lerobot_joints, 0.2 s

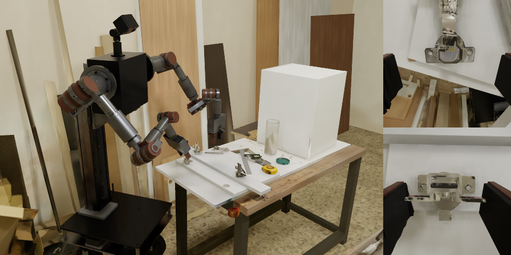R joints -51 89 25 -98 25 81 26, 298 49 77, 26 45 -86, 86 -51 -1, 52. L joints -111 -69 133 -117 -33 113 -55, 399 314 81, 0 0 -100, -21 -98 0, 71. Camera 941 -1617 887, -32 88 -34, 94 34 0
{"right_j1.pos": -51.0, "right_j2.pos": 88.6, "right_j3.pos": 25.5, "right_j4.pos": -97.6, "right_j5.pos": 24.8, "right_j6.pos": 80.5, "right_j7.pos": 25.9, "right_grip.pos": 72, "left_j1.pos": -110.5, "left_j2.pos": -69.0, "left_j3.pos": 133.2, "left_j4.pos": -117.2, "left_j5.pos": -33.2, "left_j6.pos": 113.0, "left_j7.pos": -54.5, "left_grip.pos": 99}

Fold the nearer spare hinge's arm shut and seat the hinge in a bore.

{"right_j1.pos": -51.0, "right_j2.pos": 88.6, "right_j3.pos": 25.3, "right_j4.pos": -97.1, "right_j5.pos": 24.8, "right_j6.pos": 80.2, "right_j7.pos": 25.5, "right_grip.pos": 69, "left_j1.pos": -110.5, "left_j2.pos": -69.0, "left_j3.pos": 133.2, "left_j4.pos": -117.2, "left_j5.pos": -33.2, "left_j6.pos": 113.0, "left_j7.pos": -54.5, "left_grip.pos": 100}
